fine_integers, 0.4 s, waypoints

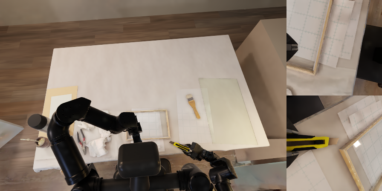R 149 -308 18, 36 54 -76, 84 -55 1, 30. L 271 21 124, 1 0 -100, -19 98 0, 0. Camera 63 -27 1184, 40 -2 -92, -8 -100 -1
14896,-30838,1830,-23587,-12743,-8689,3038,27097,2066,12405,-3017,31212,-39,0

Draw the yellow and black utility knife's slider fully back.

16615,-29410,7887,-23442,-12914,-8616,0,27112,2065,12416,-3015,31211,-52,0
